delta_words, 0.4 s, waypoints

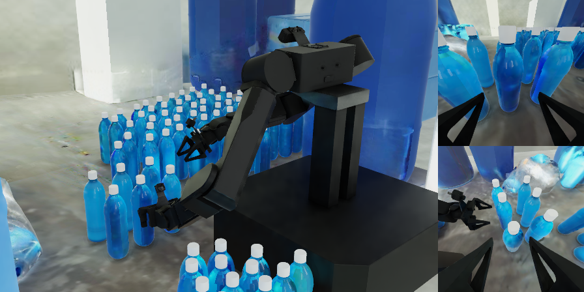R -130 654 1685, -76 51 -41, -47 0 88, 64. L -227 782 1513, -52 20 83, 85 -1 53, 96. Camera 954, 0 34 94, 100 0 0

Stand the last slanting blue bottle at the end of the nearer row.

done
